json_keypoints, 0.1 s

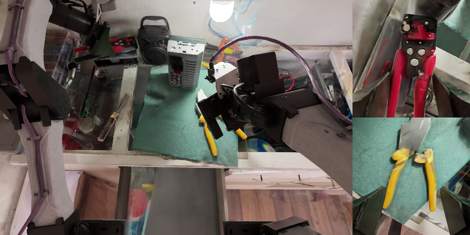R 298 -132 71, 45 30 -84, 55 -84 0, 86. L 547 215 92, 27 -64 -72, -90 -43 4, 64. Camera 77 -7 568, 41 1 -91, 1 -100 0
{"right": {"points": [244.3, -167.9, 172.1, 269.0, -88.0, 71.1, 326.9, -176.4, 70.6]}, "left": {"points": [514.2, 291.6, 177.9, 509.1, 197.0, 93.2, 584.6, 232.7, 90.0]}}

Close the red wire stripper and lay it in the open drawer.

{"right": {"points": [244.3, -167.7, 172.1, 268.8, -87.6, 71.0, 327.2, -176.7, 70.7]}, "left": {"points": [513.7, 293.3, 188.1, 528.7, 206.4, 104.0, 567.9, 224.5, 103.3]}}
